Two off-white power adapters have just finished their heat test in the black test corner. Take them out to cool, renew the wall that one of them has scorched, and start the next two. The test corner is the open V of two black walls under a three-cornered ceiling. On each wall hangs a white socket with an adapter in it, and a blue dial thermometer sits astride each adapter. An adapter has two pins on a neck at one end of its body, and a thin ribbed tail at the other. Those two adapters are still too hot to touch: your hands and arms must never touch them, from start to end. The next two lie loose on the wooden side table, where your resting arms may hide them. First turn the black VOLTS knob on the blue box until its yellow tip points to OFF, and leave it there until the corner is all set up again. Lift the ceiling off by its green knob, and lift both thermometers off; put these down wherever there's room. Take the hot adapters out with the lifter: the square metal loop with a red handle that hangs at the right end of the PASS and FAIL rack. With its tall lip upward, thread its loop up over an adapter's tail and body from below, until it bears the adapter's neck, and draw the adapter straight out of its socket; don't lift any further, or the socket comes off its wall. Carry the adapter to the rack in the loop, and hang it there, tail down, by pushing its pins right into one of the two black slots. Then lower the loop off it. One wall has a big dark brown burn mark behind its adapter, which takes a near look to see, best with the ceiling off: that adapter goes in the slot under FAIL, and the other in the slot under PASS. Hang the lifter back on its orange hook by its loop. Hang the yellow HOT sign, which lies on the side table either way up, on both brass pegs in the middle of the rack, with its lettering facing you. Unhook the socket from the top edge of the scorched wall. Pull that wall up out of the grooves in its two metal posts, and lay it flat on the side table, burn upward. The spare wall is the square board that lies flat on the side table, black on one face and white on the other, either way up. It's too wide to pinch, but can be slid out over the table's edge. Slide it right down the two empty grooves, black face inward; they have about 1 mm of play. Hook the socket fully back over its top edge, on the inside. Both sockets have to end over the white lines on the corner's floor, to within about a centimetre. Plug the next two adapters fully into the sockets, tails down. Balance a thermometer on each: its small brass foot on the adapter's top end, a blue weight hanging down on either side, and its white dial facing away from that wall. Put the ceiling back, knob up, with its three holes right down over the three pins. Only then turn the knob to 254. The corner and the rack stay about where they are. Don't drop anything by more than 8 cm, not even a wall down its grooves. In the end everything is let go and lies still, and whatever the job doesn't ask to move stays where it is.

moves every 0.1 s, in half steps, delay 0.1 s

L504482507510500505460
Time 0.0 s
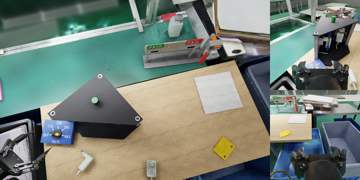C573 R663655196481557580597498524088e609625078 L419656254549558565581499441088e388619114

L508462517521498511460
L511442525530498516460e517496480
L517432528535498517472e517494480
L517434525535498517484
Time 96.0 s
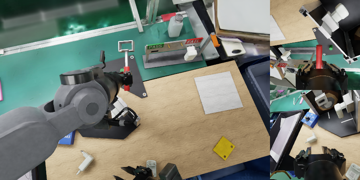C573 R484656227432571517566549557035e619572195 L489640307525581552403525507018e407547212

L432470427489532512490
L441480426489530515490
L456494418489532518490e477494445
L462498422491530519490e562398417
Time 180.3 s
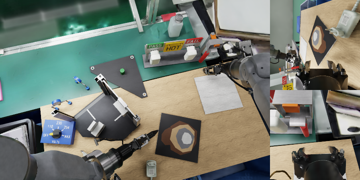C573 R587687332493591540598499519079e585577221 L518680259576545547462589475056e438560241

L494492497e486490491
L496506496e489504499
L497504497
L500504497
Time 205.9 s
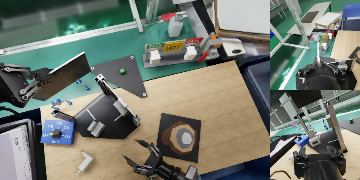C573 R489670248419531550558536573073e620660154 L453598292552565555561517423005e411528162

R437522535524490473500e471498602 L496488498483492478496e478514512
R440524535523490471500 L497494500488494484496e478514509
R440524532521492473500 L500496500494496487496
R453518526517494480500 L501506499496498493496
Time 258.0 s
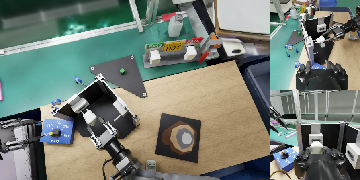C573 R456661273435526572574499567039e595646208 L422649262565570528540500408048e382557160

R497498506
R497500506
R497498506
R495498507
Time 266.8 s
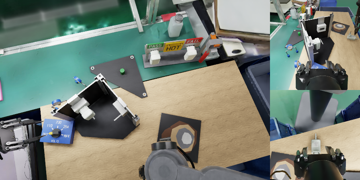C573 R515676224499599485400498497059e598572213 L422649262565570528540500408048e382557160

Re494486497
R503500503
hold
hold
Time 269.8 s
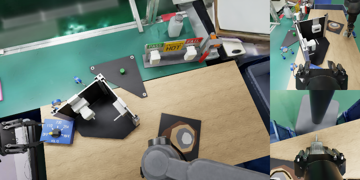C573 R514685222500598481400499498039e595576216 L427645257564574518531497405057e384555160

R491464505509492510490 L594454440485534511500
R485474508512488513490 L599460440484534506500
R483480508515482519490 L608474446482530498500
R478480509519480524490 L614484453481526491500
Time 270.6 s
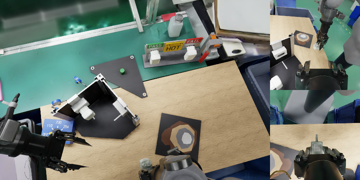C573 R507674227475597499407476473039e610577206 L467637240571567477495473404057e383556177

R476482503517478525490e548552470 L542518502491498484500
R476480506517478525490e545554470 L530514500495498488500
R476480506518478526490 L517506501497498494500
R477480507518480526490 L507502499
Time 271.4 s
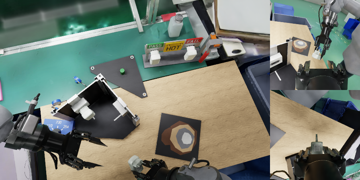C573 R497666230440579510435459436039e627597193 L476640240578558474492468406057e380563184

R481482512519480524490
R481484512517482525490
R480482510518482526490
R479480513518480526490e508502488
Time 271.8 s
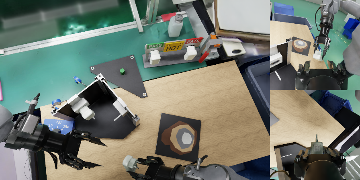C573 R492662231425565509455458421039e630602188 L476640240578558474492468406057e381562184

R479480513517480525490e501494499
R484484518520480522490
R482482513519480524490
R481486512516482523490
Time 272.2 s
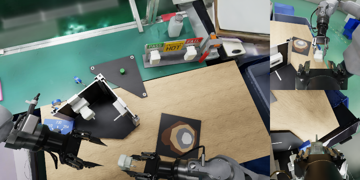C573 R487658233413549504476464410039e631604187 L476640240578558474493468406057e381562184

R485488513515486519490
R490492509511488515490 Le506490503
R494492508507492510490 Le508488503
R494496508505494506490
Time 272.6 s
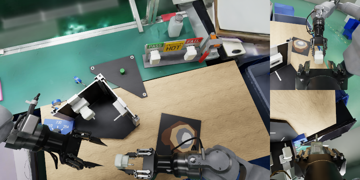C573 R484655234407537498490470405039e630608189 L476640240578558474492468406057e381561185

R497496506
R500496503
hold
hold
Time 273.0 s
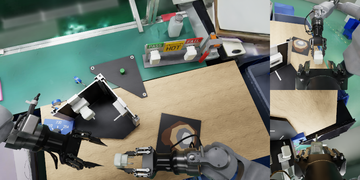C573 R484655235407536496493472404039e629609190 L476640240578558474493468406057e382561185

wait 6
L523518490
L545536481
L548538473
L541532477
L529522485
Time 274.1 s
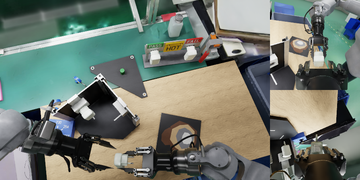C573 R484655235407536496493472404039e629609190 L484646237578558475493468405057e382562188

L522516488
L512508495
L503502497
hold
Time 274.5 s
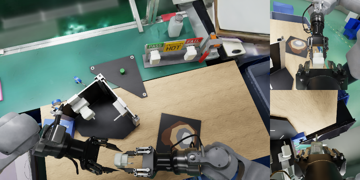C573 R484655235407536496493472404039e629609190 L488649235578557474493468406057e382564190

hold
L499500501500500500460
L499500501500500500460
L500500500500500500460
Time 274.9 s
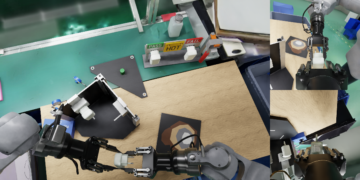C573 R484655235407535496493472404039e629609190 L488649235578557474493468406043e381564190

L499500499500500500462
L499500499500500500462
L500500500500500500462
hold
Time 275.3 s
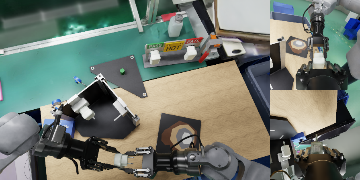C573 R484655234407535496493472404039e629609190 L488649235578557475493468406039e381564190

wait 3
R500502500500502500521
R500502500500502500521
R500500500500500500518
R500500497499498501506
hold
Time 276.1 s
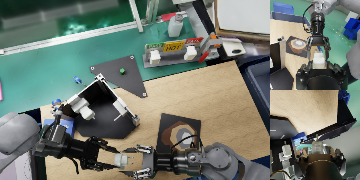C573 R484655235407535497492472404059e629608189 L487649235578558475493468406039e381564190

hold
R497502497
R497502497
hold
R526490498
R552480498
R570466506504502499500 L492506512503490506490
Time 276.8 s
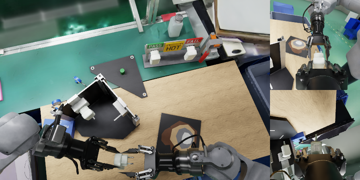C573 R487654235406535496493471405059e631608187 L487649235578558475493468406039e381564189

R572456505506502500500 L485512525505482509490
R569438508508506500500 L477514534506474513490
R563428510511508501500e528492429 L474518543508470515490
R549424507514506504500e522498437 L472518544509468516490
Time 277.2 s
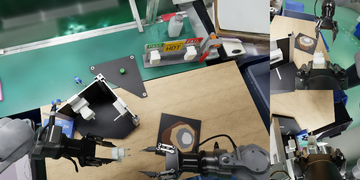C573 R502643237406535501490475404059e637604174 L484652242576564488509472405039e382560185

R542432508514506504500 L472518541509468516490
R524448503513506502500 L472518541509470516490
R506454503513506502500 L472520541508470515490
R485466498513506502500 L472520541508468515490e504490480
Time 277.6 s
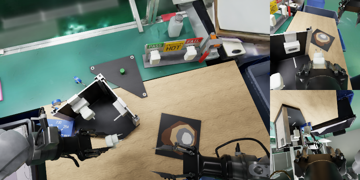C573 R509631239406532509485484402059e640602164 L478656252568572510534481408039e384555179

R475472499514506504500 L472520541509468516490e502494485
R451480493515506505500 L475516538509470513490
R435486494515508505500 L476516536508472515490
R436496485511504503500 L482514527505478512490
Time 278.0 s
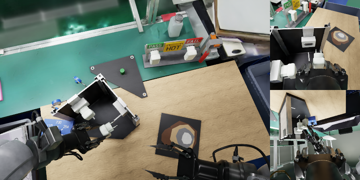C573 R503625240406528519479495402059e640603164 L472660262555578530557491418039e385553177

R445500487510502502500e490524531 L491510519505486509490
R471502491e495522518 L500508521503490506490
R489500491 L510506523501492504490
L519502524
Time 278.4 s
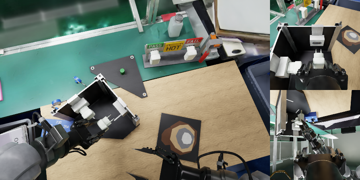C573 R494625239406526522477500403059e639605169 L470662267547580538566497425039e385553179

L520500522
L511498515
L501498507e507490505
L498498504e508490500
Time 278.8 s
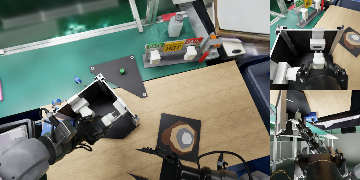C573 R494625239406526522477500403059e639605169 L474662270546580538567497425039e385555184

L497500503
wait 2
L501496504
L504494507
L504494507501498499490
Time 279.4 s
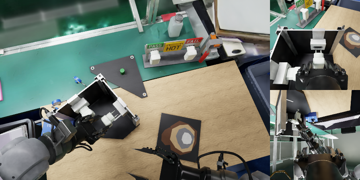C573 R494625239406526522477500403059e639605169 L473662270546580539567497426039e386554184

L503498506
L503498506e512486508
L505498506e514484509
L504500504
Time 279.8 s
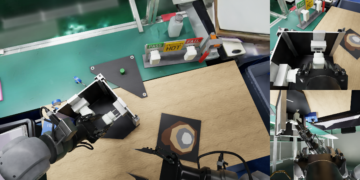C573 R494625239406526522477500403059e639605169 L474662271546579539567497426039e387553185

L504500504
L504498507
L501500507
L500500500
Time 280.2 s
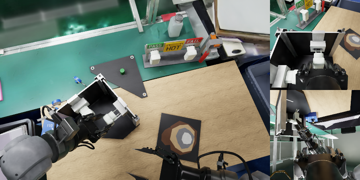C573 R494625239406526522477500403059e639605169 L475662271546580539567497426039e388552186

hold
hold
hold
hold
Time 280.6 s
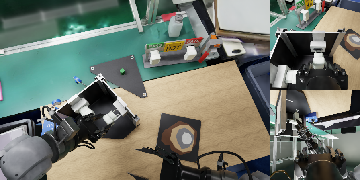C573 R494625239406526522477500403059e639605169 L475662271546580539567497426039e388552186

L499500501
L496500501501502501490
L496500501
hold
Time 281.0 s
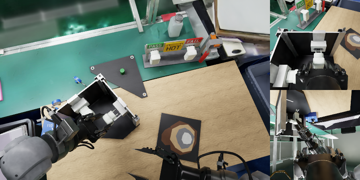C573 R494625239406526522477500403059e639605169 L475662272546580540567498426039e388552186

hold
hold
hold
hold
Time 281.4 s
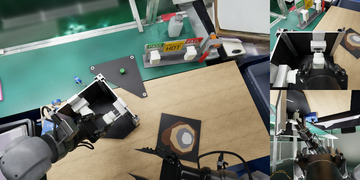C573 R494625239406526522477500403059e639605169 L475662271546580539567498426039e388552186

hold
L499498501
L497498503
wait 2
L501500501
L503500503e510492508
L506500503e511490509
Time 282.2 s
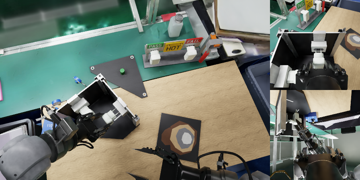C573 R494625239406526522477500403059e639605169 L474662272546579540567498426039e388552186

L506500503
L506502503
L504502504
L505502506
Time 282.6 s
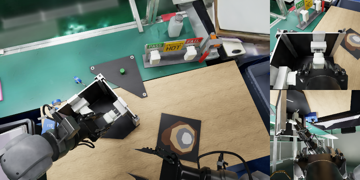C573 R494625239406526522477500403059e639605169 L475662272546580539566498425039e389551188

L505502509
L507500510
L507500510
L504502507
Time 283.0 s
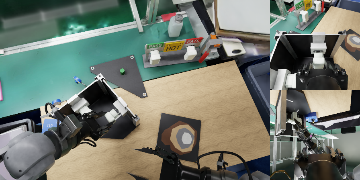C573 R494625239406526522477500403059e639605169 L477662273546580539566498425039e390551189

L504500507
L505500509
L505500509
L500500500
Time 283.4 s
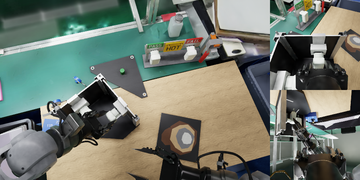C573 R494625239406526522477500403059e639605169 L478662274546580539566498425039e390551191

L500500500
hold
hold
hold
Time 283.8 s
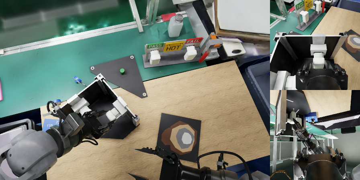C573 R494625239406526522477500403059e639605169 L478662274546580539567498425039e390551191

L501498501499500501490
L504496502
L504498504
L505498506
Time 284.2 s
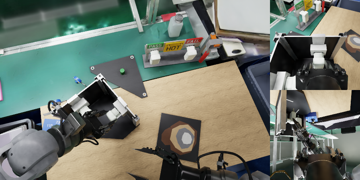C573 R494625239406526522477500403059e639605169 L478662274546580539567498425039e391551191

L505498506
L503496506
L503498506503500497490
L501500504506500495490
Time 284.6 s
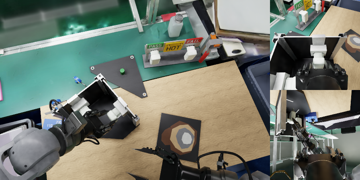C573 R494625239406526522477500403059e639605169 L479662275545581538566498425039e391550192

L500500503507500493490
L499500501506500492490
L500498503
hold
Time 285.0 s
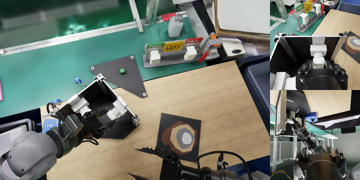C573 R494625239406526522477500403059e639605169 L478662275549577541566498425039e388553191

hold
L506500503
L507500505
L507496505
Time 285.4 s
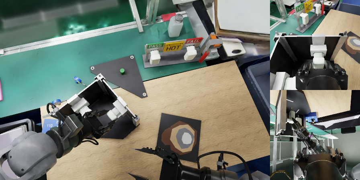C573 R494625239406526522477500403059e639605169 L479663275549577541566498425039e388554191

L503496503
L500496500
L499496499
L500496500
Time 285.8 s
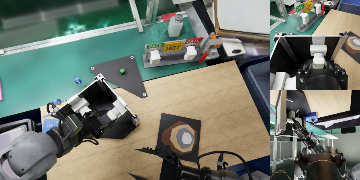C573 R494625239406526522477500403059e639605169 L478662275549577541566498425039e388554191

L504498499
L506500500
L507500502
L506498503
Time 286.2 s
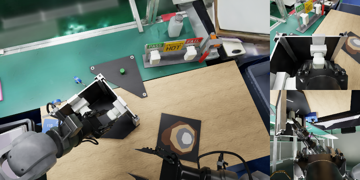C573 R494625239406526522477500403059e639605169 L479663275549577541566498425039e388554191

L503496503
L503496503
L501496501
L501496501501500499520
L501496501501500499520
L501496501500500500517
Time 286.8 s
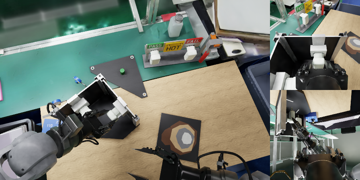C573 R494625239406526522477500403059e639605169 L479663275549577541566498425040e388554191

L499502499499500501505
hold
L497504497
L497504497
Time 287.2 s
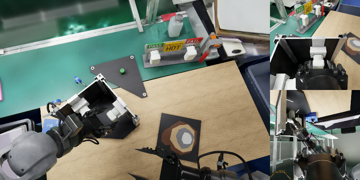C573 R494625239406526522477500403059e639605169 L479662276549576542566498425057e388554191

L497504497
L497504497
L482480486
L469456477
L468440486504498502500
L470442497507498505500
L475440517508498509500
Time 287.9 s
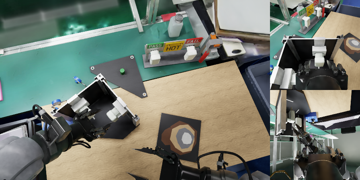C573 R494625239406526522477500403059e639605169 L474653273548577543567500426057e389549180

L477438537511498512500
L468438554511496512500
L459446559508496509500e533466495
L437454568503494506500e530470503
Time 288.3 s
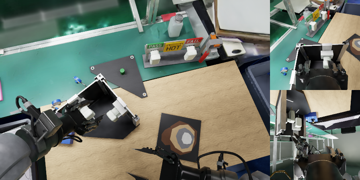C573 R494625239406526522477500403059e639605169 L468642280541577548568509427057e392544175

L417462575500490506500
L401474578499488501500
L400484574496490498500
L407504565496488496500e504502537
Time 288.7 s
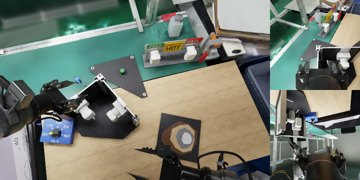C573 R494625239406526522477500403059e639605169 L452635294537578550571510430057e395541178

L421518558497488494500e502506538
L437546543496488493500
L447560540500488492500
L462588529503486489500
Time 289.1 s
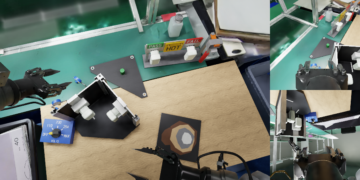C573 R494625239406526522477500403059e639605169 L438640305537577551577506436057e394545185

L470606524505484488500
L488602508502488487500
L499584499502492490500e461564514
L501558499503494494500e470550506
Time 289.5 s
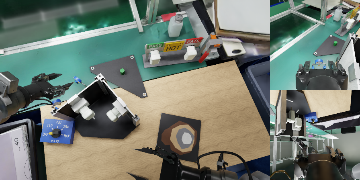C573 R494625239406526522477500403059e639605169 L433658310538572558583501444057e386556190

L504540499502496496500
L501520499
L500508500
hold
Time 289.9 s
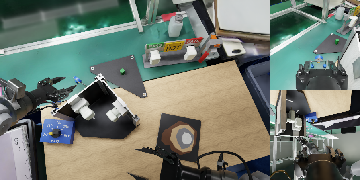C573 R494625239406526522477500403059e639605169 L434664310539570559584500446057e383563192

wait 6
L511520512499498499494
L521540524497498497494
L520544525
L514536525499498499500
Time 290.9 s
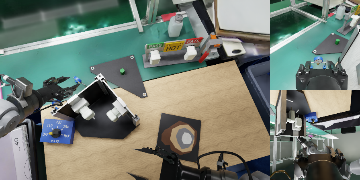C573 R494625239406526522477500403059e639605169 L437669313539570559584498446052e382566195

L510524520
L508518515
L504508510
L500502506
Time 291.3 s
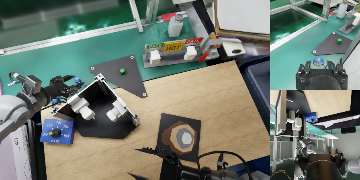C573 R494625239406526522477500403059e639605169 L439674316539570559584498446052e383570201

L497498503
L497498503
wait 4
L499498501500500500494
L500498500500500500494
